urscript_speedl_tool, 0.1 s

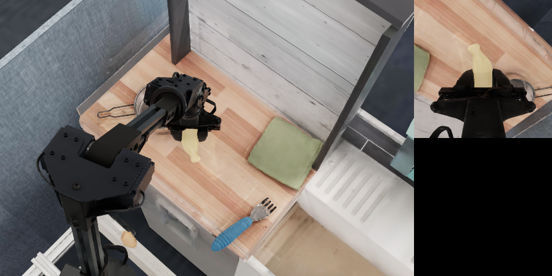R -29 824 368, -1 100 -1, -100 -1 6, 27. Camera 885, 0 92 40, 100 0 0

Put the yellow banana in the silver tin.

speedl(in_tool([-0.006, -0.001, -0.003, 0.00, 0.00, 0.00]), a=5)
rq_move(255)
